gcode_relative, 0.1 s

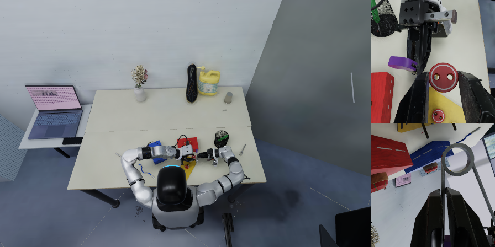R 276 -137 95, 8 92 -38, -91 22 34, 2. L 237 -97 175, 6 -77 -63, -100 -4 -4, 25. Camera -195 -49 1213, 54 -1 -84, -5 -100 -1

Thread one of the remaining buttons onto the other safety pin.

T1 G91 G1 X0.0 Y0.0 Z0.0 A0.0 B0.0 C0.0 S0.0
T2 G91 G1 X-0.1 Y-1.2 Z-0.6 A0.0 B0.0 C0.0 S0.0
